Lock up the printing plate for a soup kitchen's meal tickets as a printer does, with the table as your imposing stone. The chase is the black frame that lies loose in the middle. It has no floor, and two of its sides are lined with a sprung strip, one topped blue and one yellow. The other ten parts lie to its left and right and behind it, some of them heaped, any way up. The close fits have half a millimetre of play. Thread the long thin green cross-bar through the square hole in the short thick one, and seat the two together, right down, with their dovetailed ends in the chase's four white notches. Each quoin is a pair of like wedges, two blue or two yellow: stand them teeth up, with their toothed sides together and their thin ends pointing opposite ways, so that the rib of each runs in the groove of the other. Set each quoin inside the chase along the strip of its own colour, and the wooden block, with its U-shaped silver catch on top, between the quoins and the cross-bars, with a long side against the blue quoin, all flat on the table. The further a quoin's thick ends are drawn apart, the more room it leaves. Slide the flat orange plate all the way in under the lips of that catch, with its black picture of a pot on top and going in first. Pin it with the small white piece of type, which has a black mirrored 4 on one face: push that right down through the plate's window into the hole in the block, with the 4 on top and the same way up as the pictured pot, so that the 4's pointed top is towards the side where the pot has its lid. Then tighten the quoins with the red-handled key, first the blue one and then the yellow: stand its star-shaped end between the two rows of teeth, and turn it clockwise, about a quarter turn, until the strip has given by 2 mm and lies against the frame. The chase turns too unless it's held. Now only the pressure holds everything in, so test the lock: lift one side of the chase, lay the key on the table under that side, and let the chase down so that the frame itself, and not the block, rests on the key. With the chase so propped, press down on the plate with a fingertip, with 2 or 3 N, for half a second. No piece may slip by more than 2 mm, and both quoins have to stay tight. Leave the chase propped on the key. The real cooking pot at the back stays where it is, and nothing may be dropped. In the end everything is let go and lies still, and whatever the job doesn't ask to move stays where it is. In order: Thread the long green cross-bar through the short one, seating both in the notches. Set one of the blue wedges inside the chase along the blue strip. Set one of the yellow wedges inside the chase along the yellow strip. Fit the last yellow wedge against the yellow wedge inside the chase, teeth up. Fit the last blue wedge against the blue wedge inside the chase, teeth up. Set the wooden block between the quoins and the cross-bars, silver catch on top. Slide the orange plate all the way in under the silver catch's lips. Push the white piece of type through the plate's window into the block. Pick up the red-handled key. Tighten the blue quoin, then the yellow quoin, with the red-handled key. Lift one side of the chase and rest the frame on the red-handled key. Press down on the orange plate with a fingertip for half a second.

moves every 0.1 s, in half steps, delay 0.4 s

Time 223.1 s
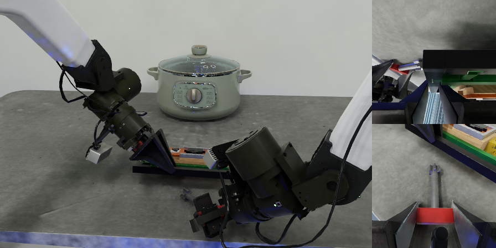C521 R508588381455559567583499556046 L497587399570569480509520598014

R528484539514520501490
R528484537514522501490
R528484537512522501490
R528484537512522499490
R528484537512524499490
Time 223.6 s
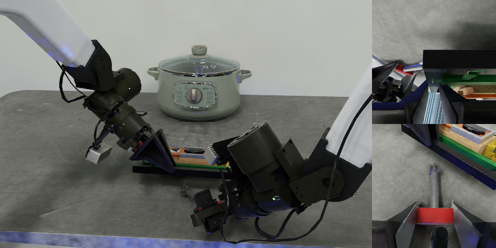C521 R508588383455559567582499557046 L497587399570568480509520598014

R528484537514524501490
R528484537514524501490
R528484537514524501490
R528484537514524501490
R528484537514524501490
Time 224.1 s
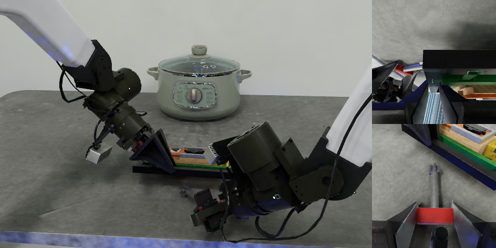C521 R508588383455559566582499557046 L497587399570568480509520598014

R528484537514522501490
R528484537514522501490
R500500500500500500490
hold
R502500504
R502498504
